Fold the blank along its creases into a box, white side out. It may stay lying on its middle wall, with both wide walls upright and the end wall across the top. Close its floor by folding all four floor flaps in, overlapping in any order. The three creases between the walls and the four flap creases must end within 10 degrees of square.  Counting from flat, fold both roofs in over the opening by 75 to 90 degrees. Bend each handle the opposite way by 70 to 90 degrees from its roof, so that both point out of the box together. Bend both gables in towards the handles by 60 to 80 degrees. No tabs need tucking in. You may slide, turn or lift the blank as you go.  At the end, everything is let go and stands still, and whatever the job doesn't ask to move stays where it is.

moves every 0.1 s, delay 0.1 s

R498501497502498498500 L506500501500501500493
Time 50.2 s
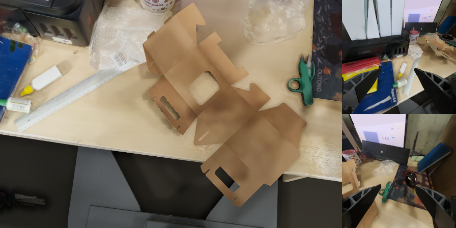C576 R590664305492556582599498511080e563654185 L414665303544556570585498448080e431649197

R496502494503496496500 L512501503499502501493
R494504491502495496500 L515501504e491490489
R494504491503495496500 L515501504499503501500e488487486
R495504491503495496500 L515504500498504501500
R495505491502495496492 L515502502499503501493
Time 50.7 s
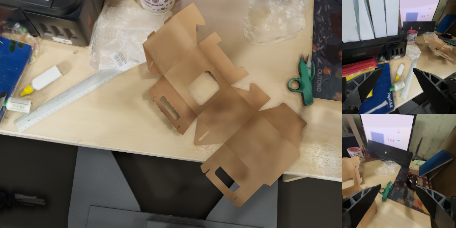C576 R587664302489551585597489520080e561651180 L420665305546557568583499445074e428647194

R495504491502495496492 L516502503499502501493e492492493
R495504491503495496495 L516501503499502501500e490491492
R495504491503495496500 L516503501498503501500
R495505491502496496500 L515501503499503501500
R495505491502496496495 L515501503499503501492
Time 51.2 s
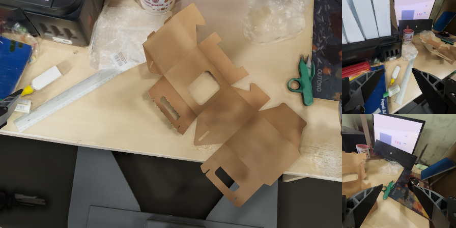C576 R584665299485547587594479528072e559648174 L428666306547559565582499442067e426644193

R494504491503495496495 L515501503499503501492
R495505491503495496500 L515500504e493497500
R495506490502495496500 L516500504499503501500e493497501
R495505491502495496500 L516502502498503501500
R496505491502495496500 L515501504499503501493
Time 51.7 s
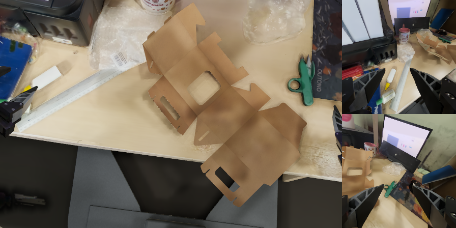C576 R581665295480543588588469535068e556644170 L435666307548562562579499439060e424644194

R496505491502496496500 L515500504500503501493
R495505491502496496500 L515500504500503501500
R495504491503495496500 L516500504
R496504492503495496500 L515500504499502501500
R496505492502496496492 L515500503499503501493
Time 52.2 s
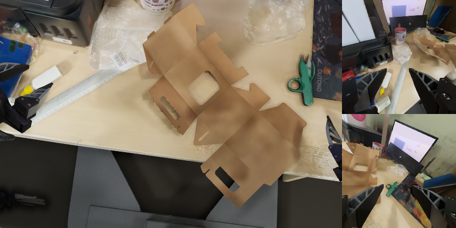C576 R578666292475540588581459541068e555641166 L442667309549563559577500436053e423645196

R496505491503496496492 L515500504500503501493
R496504491503495496495 L515500504499503501500
R496505491502495496500 L516500504499503501500
R496504492502495495500 L515500504
R495504492503495495495 L515500503500502501493
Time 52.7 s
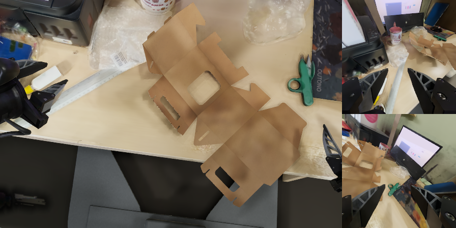C576 R575667288470537588573450546060e554638163 L449668310550565557574500433047e421645199

R495504492503495496495 L515500503499503501493
R496505492502496496500 L516500504499503501500
R496504492503496496500 L516500505500503501500
R495504492503495496500 L515500504500503500500
R495505492503495496500 L514500503499503501492
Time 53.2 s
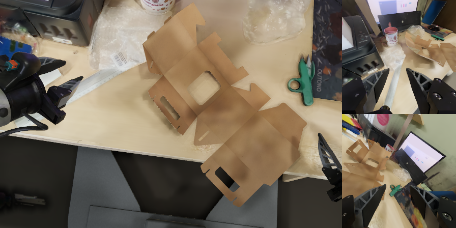C576 R572668285465534587564441549056e554636161 L457668312552567553571500430040e419647203

R495503492503495496500 L515500504499502501492
R496504492503496496500 L516500504500503501500
R496504492503496495500 L516500504500503501500
R496504492502496496500 L514500504499502501500
R495503492503495496492 L515500503499503501493
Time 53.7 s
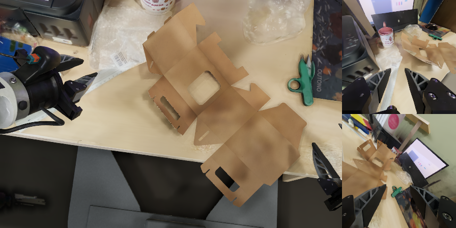C576 R569669281459532585554433551056e553635160 L464669313552569550569500428033e418648208

R495503492503495496492 L515500504500503501493
R496503492503496496495 L515500504500502501500
R496503492503495496500 L515501504499502501500
R496504492503496496500 L515500503499503501500
R496504493503496495495 L514500504499503501493e504506512
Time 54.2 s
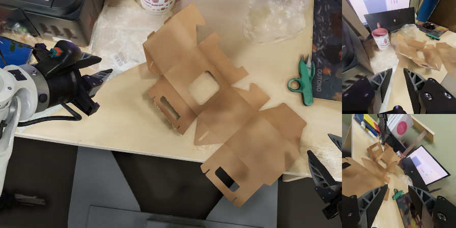C576 R566670278454531583543426551048e553633159 L471669315553570547566501425027e418650214

R496503492503496496495e503495497 L514501504499502501493e506507512
R496502492503495496500e506494496 L516500504500502500500
R495504491502494495500 L515501504500503500500
R496503493503495496500 L514501503499503500500
R496503493503495496500 L513501504499502501492e526515512
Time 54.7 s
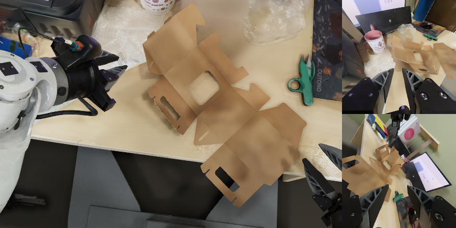C576 R563671274448530580531419550043e553632158 L478670316554572544562501422020e421653219

R496503493503495496500e505494496 L516500504499502500492e528515512
R496502493504496496500e507493495 L518499505499502499500
R494504491503495495500 L516500504499502501500
R494504491502495496500 L515500504499503500500
R495503493503495497492e527481492 L516500504500503500500e508504511
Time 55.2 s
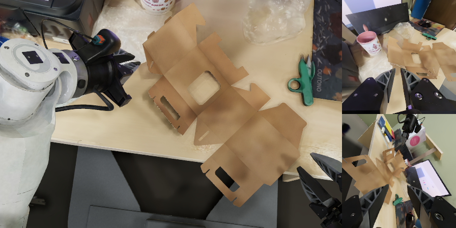C576 R561672271445529578520414547043e556629157 L485670317554574540559500420013e432658225

R494505490502493496492e533478492 L514503504500502501500
R493507488501492495500 L516502503499503500500
R494506490502493496500 L515502503499503500500
R494504491502494497500e521486499 L514502504499503501500
R494505490502493497500e522486500 L514504503499503501494
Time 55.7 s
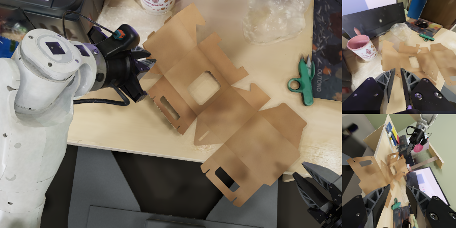C576 R557673267438529573509410543036e567623154 L492672319554575537556501417013e436659229

R493506490502492497500 L515504504499503500494
R493506491501493497500 L514506504499503501500
R494504492502493497500e517491502 L513506504499503501500
R494504491502493497500e519490503 L513505504499503500500
R494506490501493497500 L512507504500503501496
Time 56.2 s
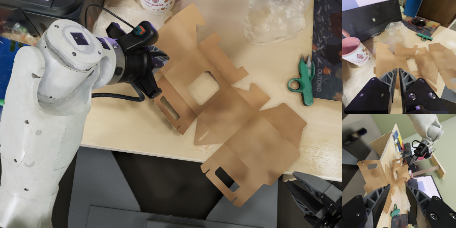C576 R554675264431530566498408539036e575618155 L499674321556576533552500414003e438660234

R493506491501492498500 L512508504500503501500
R493506493501492499500e523491508 L512509503499504500500
R494505493502492498500e528488510 L512509504500504500500e498499509
R494506490501492498500 L511508504500503501500e498499509
R494507491500492499500 L509510503499503502500
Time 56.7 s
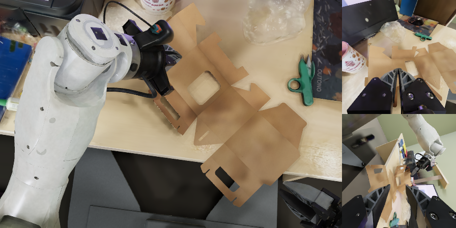C576 R551678260425530559491407536036e584615158 L504678322557577530547500412000e440660237

R494506493501493499500e526489513 L510509503499503500500
R495504495501493499500e530485516 L509509503500503500500
R494507490499491498500 L508508502500503500500
R495506493500494499500 L507507502499503500500
R496504495501495500500e522488516 L507507502
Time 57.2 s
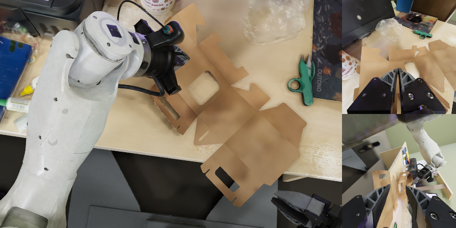C576 R547680256418531549485407533036e594611163 L509683324557578526542500409000e442660240

R497502497501496499500e525485518 L506505502500502500500
R497504493499495499500 L505505501e498499505
R496503494499495500500 L505504502500502501500
R497504496500496499500e513493513 L504505501
R498502498501497499500e514492514 L504504501
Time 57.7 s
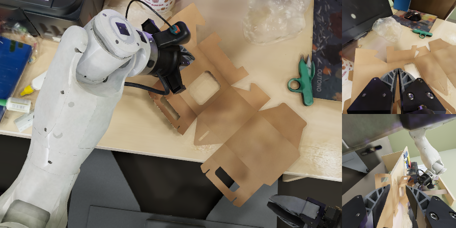C576 R546681256416531544482406530036e601608168 L511685325557578525539500408000e442659242

R497503494499496500500 L503505501500502500500
R498503495499497500500 L503504501
R499502497500497500500 L503503501
R498501499 L504503501
R498502499500498499500e508496509 L504503501500501500500
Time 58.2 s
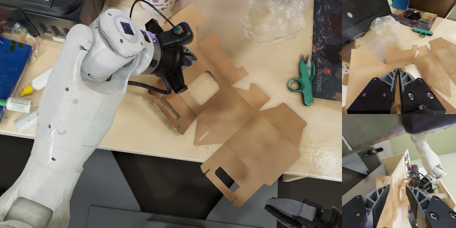C576 R545682254414531540480407530036e605606172 L512687325558578524538500408000e443659242

R499502498500498499500e509495510 L503502500
R498502496500497500500 L503502500500502500500
R498502497 L503503501
R499502498500498500500 L503503501
R499501498500497499500 L504503500
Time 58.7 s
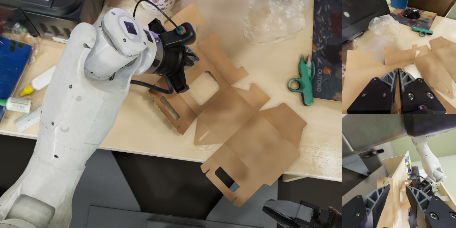C576 R544683253413531537479407529036e608606175 L513689326558578523536500407000e444659243

R499501499 L504503500499501500500
R498502499501498500500 L503503500
R498502498e506498508 L502501501500502500500
Re505497507 L502501500
hold
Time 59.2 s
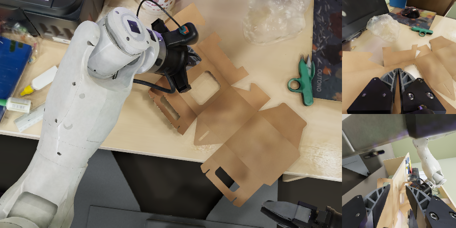C576 R543684252412531535478406527036e609606177 L514690326558578522535500406000e445659244

hold
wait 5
L500505501
L500509501
L500511500
L499511500
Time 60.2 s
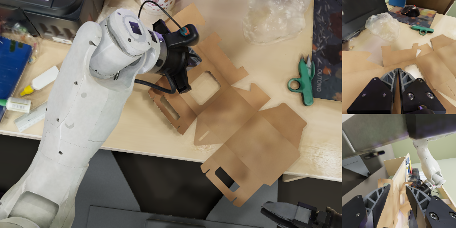C576 R543684252412531535478406527036e609605177 L515693326558578521534500406000e445660243

L499509500
L499508499
L499508500
L499508500
L499506500
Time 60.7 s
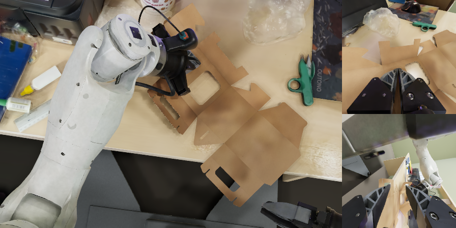C576 R543684252412531535478406527036e610605177 L514697326558578521534500406000e446660242

L499506499
L500505500
L500505500
L499504500
L499504500
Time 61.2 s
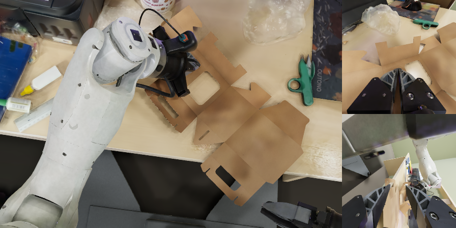C576 R543684252412531535478406527036e610605177 L514699326558578521534500406000e446660242

L499504500
L500503500
L500503500
L499504500
L499504500
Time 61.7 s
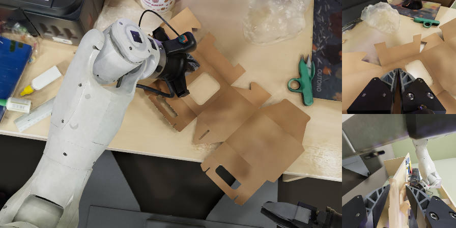C576 R543684252412531535478406527036e610605177 L514700327558578521534500406000e447660241

L499504500
L499504500
L499505500
L500504499
L500502499
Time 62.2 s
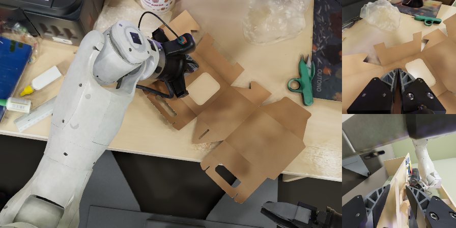C576 R543684252412531535478406527036e610605177 L514702327558578521534500406000e447660241

L499502499
L499502499
L499502499
L499502499
L499502499
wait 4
R495502502
R490505504501499501500 L500502499
R489506506503499501500 L500503499
R490506508503499500500 L499503499
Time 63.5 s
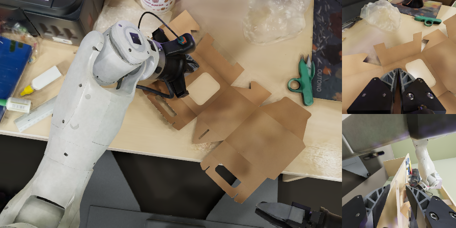C576 R540686253411530535479406527036e609608178 L514702327559578522534500406000e447660241

R489506508503499501500 L499504499
R491505507 L499504499
R491503508502501500488e499509504 L499504499
R489504508501501500488e499509504 L499504499
R487503506501499500494 L499504499
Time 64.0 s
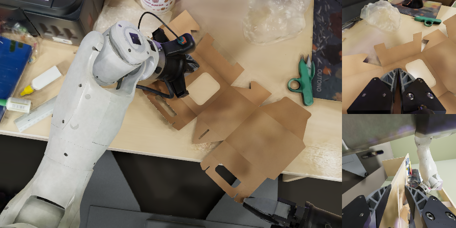C576 R535689255411528535480405525028e609613180 L514702327559578522534500406000e447660241

R489502508 L499504499
R494501505501500500475 L499504499
R498501503501500500475 L499504499
R500501501500500500490 L499504499
L499504499
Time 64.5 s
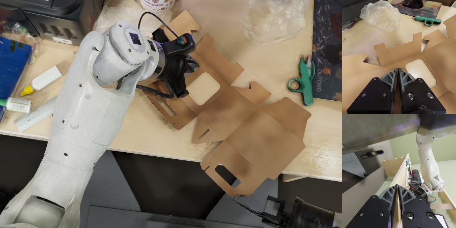C576 R532690256411528534479405524001e608615181 L514702327559578522534500406000e447660241

R498494503498500497500 L499504499
R497489504496500494500 L499504499
R496485505496499494500 L499504498
R496487504496499493500 L499504498
R496490501497499494500 L499504498
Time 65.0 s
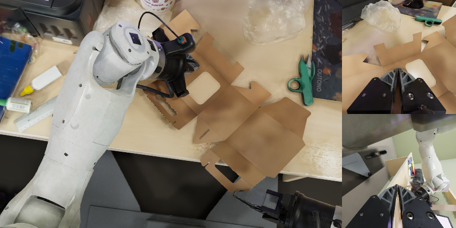C576 R531685259414539532471409530001e610611182 L514702327559578522534501406000e447660241

R495490501496499495500 L499504498
R495490503494499494500 L499504498
R495488505494498493500 L499504498
R494488505495498493500 L499504498
R495491503497499495500 L499504498
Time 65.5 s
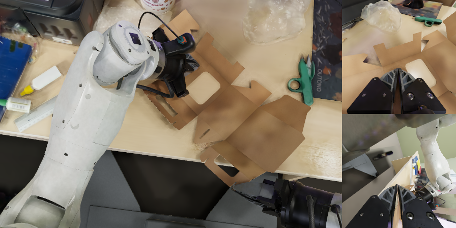C576 R529680262419551527461417539001e613606184 L514702327559578522534501406000e447660241

R495491505496499496500 L499504498
R495491507495499494500 L499504498
R495489510496498492500 L499504498
R495489510495498493500 L499504498
R497492507498498495500 L499504498
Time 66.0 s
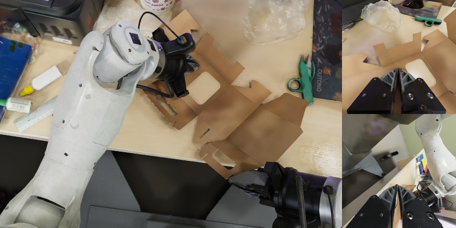C576 R527676265424562521453426548001e618602194 L514702327559578522534501406000e447660241

R497493508498497495500 L499504498
R496493510495498494500 L499504498
R496493512495497491500 L499504498
R496493511495497491500 L499504498
R497494511495496491500 L499504498
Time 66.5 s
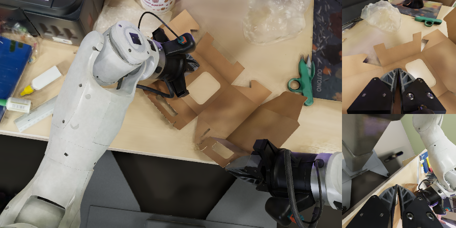C576 R525673271430571514446436555001e622591214 L514702327559578522534501406000e447660241

R497496511495496491500 L499504498
R497497510494496490500 L499504498
R497498508494497492500 L499504498
R497500507494497492500 L499504498
R497501508494498492500 L499504498
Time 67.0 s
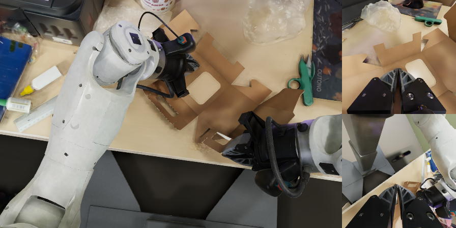C576 R524670277440580503438451561001e618576237 L514702327559578522534501406000e447660241

R497501507494498492500 L499504498
R497500507494498493500 L499504498
R498501504497498495500 L499504498
R497501503497498495500 L498504498
R496500504495499495500 L498504498
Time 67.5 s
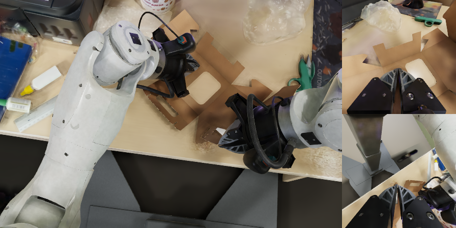C576 R522670280448585495432463564001e611570250 L514702327559578522534500406000e447660241

R496501504495499495500 L499504498
R496502503496499495500 L499504498
R496501502496499495500 L498504498
R497501502497499496500 L498504498
R498501501498499497500 L499504498
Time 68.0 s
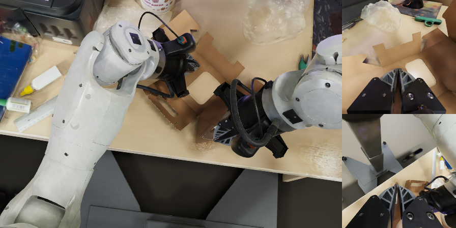C576 R520670282455588488430473566001e605567258 L514702327559578522534500406000e447660241

R498501501497500497500 L499504498
R498501502497500497500 L498504498
R498501502497499497500 L498504498
R498501501498499497500 L499504498
R498501501498499497500 L499504498
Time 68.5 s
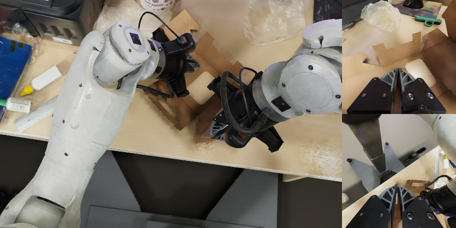C576 R519671284459590484429480567001e601566262 L514702327559578522534500406000e447660241

R498501501497499497500 L498504498
R498501501497499497500 L498504498
R498501501497499497500 L499504498
R498501501497500497500 L499504498
R498501501498500497500 L498504498
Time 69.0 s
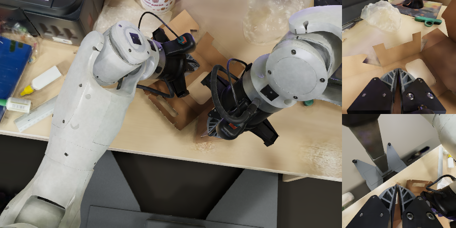C576 R518671285463591479428486568001e597565266 L514702327559578522534500406000e447660241

R498501501498499498500 L498504498
L499504498
L499504498
L498504498
L498504498
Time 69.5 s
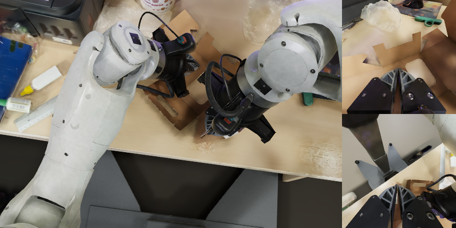C576 R518671285465591477428489568001e595565267 L514702327559578522534500406000e447660241

L499504498
L499504498
L498504498
L498504498
L499504498
L499504498
L498504498
L498504498
L499504498
R500500500500500500514 L499504498
R500500500500500500512 L498504498
R500500500500500500508 L498504498
L499504498
L499504498
L498504498
R502495501500500500508 L498504498
R504489503500500500508 L499504498
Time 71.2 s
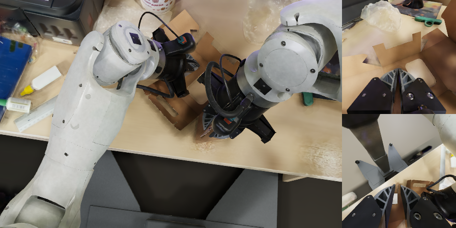C576 R518671285465591476427490568016e595565267 L514702327559578522534500406000e447660241

R505485506 L499504498
R505485506 L498504498
R505485506 L498504498
R504489505 L499504498
R507494506503502498500 L499504498
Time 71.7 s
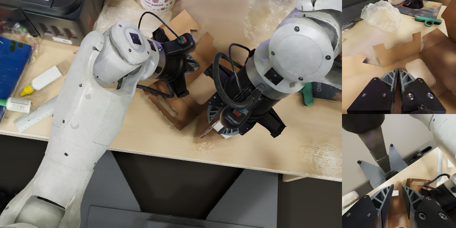C576 R520665286465591476427489567019e597562264 L514702327559578522534500406000e447660241

R512496506505502495500 L498504498
R514496506506502494500 L498504498
R514496507507502494500 L499504498
R511496505506502496500 L499504498
R511496505505502496500 L498504498
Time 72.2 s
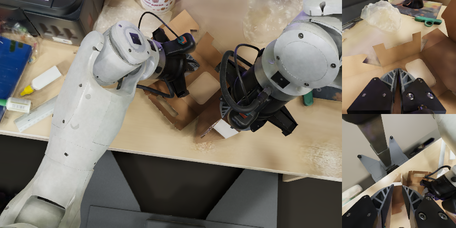C576 R527663288474595486428491569019e598558260 L514702327559578522534500406000e447660241

R513496507506502495500 L498504498
R514496507507502495500 L499504498
R514496506507502495500 L499504498
R511496505505502496500 L498504498
R510497506505502496500 L498504498
